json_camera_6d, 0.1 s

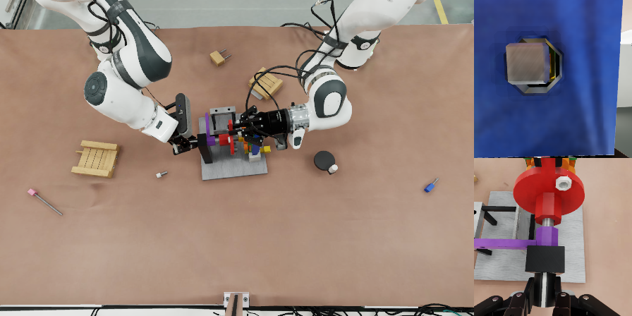R -148 -52 826, 43 26 86, 14 92 -35, 27. L -14 -87 770, -99 16 2, 14 92 -35, 17. Camera 932, -2 -34 -94
{"right": {"position": [-0.148, -0.052, 0.826], "rotation": [0.890, -0.275, -0.363, 0.142, 0.925, -0.353], "gripper": 0.027}, "left": {"position": [-0.014, -0.087, 0.770], "rotation": [0.073, 0.348, 0.935, 0.143, 0.924, -0.355], "gripper": 0.017}}

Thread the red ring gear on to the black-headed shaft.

{"right": {"position": [-0.145, -0.052, 0.826], "rotation": [0.889, -0.275, -0.366, 0.141, 0.926, -0.351], "gripper": 0.000}, "left": {"position": [-0.002, -0.089, 0.770], "rotation": [0.099, 0.354, 0.930, 0.134, 0.921, -0.365], "gripper": 0.000}}
